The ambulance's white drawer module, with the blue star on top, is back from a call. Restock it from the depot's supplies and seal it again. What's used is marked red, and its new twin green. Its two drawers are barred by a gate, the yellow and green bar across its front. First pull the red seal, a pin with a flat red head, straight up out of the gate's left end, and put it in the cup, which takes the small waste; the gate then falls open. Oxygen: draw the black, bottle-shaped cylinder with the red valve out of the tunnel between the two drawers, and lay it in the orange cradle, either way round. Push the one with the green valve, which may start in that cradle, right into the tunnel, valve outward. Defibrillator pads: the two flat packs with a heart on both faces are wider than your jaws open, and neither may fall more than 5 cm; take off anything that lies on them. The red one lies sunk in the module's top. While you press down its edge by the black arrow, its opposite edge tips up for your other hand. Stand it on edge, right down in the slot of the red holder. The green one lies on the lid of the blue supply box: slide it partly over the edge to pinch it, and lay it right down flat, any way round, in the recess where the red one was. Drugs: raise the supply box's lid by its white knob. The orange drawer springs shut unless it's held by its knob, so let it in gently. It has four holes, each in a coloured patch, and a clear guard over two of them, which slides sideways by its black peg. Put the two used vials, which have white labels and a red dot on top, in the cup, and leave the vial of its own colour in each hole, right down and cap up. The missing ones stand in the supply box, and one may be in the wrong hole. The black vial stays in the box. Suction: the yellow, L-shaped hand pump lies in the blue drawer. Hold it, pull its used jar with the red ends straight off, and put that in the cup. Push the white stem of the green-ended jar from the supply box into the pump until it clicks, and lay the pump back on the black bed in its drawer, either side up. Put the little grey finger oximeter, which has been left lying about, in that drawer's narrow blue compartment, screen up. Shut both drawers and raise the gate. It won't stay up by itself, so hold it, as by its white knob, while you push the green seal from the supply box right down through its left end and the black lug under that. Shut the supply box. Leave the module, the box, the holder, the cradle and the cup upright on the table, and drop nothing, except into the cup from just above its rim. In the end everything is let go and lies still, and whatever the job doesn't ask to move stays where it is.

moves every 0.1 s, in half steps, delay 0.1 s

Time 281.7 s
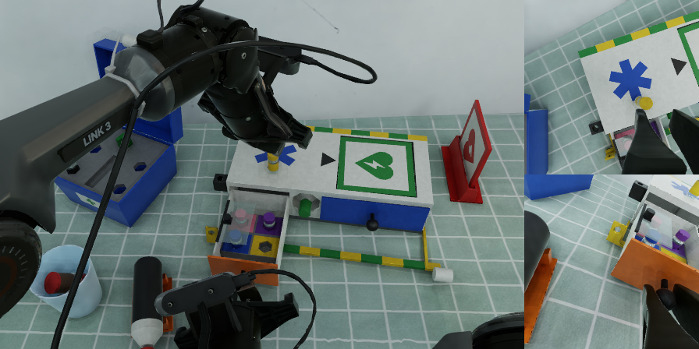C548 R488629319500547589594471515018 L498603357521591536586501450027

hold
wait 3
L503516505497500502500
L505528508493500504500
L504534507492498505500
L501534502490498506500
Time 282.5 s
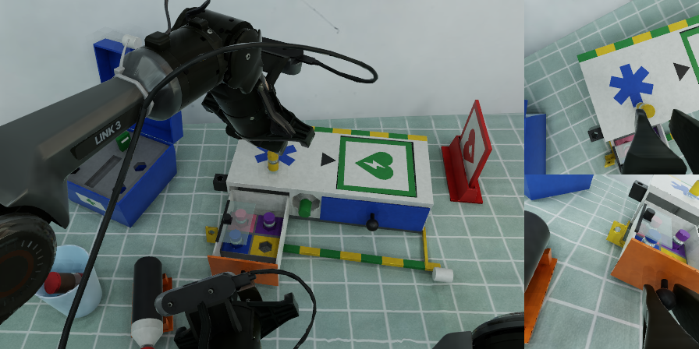C548 R488629319500547589594471515018 L499606360520591536586500450027

L499526498490498506500
L498522497492500505500
L497520495492500505500
L497520495493500504500
L497520495493498504500
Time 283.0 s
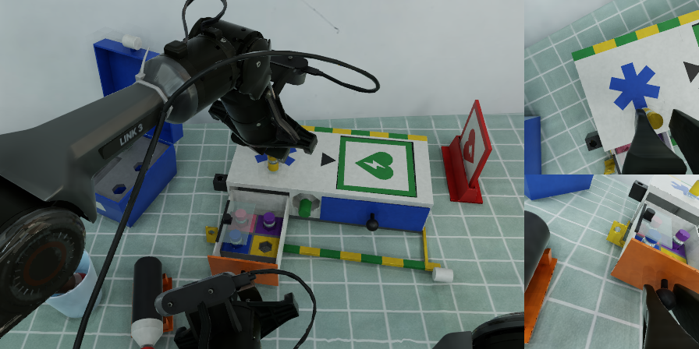C548 R488629319500547589594471515018 L500611360518593532587500450027

L497518495493498504500
L497512495495500503500
L496508493495500503500
L495504492
L495502492
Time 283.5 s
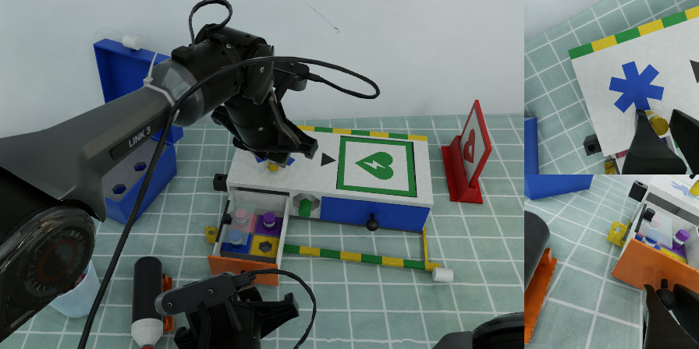C548 R488629319500547589594471515018 L500613361517593531587500450027

L495502492
L496502493
L497502495
L498500497
hold
hold
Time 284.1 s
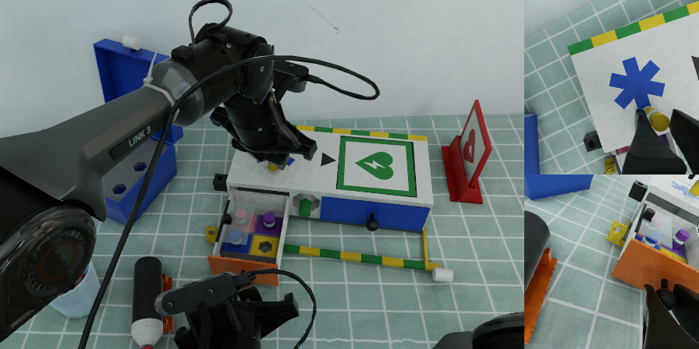C548 R488629319500547589594471515018 L499613360516594529587500450027

hold
L500500500500500500472
L500500500500500500472
L500500500500500500485
L500500500500500500485
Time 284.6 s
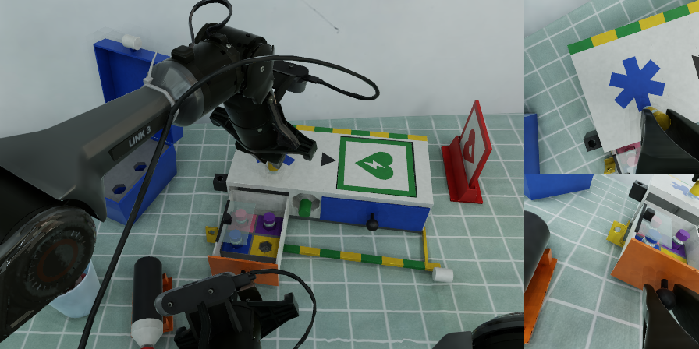C548 R488629319500547589594471515018 L499613360516594529587500450015

L500500500500500500485
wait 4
L501474487505494497490
L502448473510490494490
L497446447510482494490
L499450432508476495490
L500462425507474496490
L496486422504476495490
